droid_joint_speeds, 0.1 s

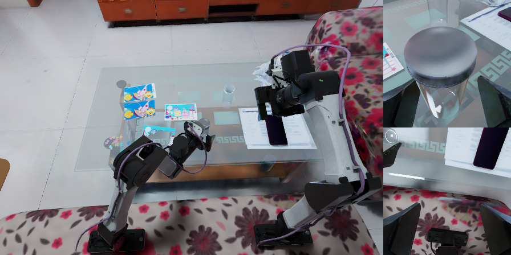R joints 8 93 115 -83 0 0, 325 -253 288, 49 7 -87, 15 -99 0, 85. L joints -40 128 52 75 0 0, 418 -47 53, 77 -64 -2, -64 -77 1, 80. Camera -110 26 879, 56 -1 -83, -3 -100 -1

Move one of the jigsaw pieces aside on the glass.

[-0.02, 0.00, -0.01, 0.00, -0.01, -0.02, 0.02, -0.01, -0.40, -0.31, -0.24, -0.03, -0.01, 0.02]
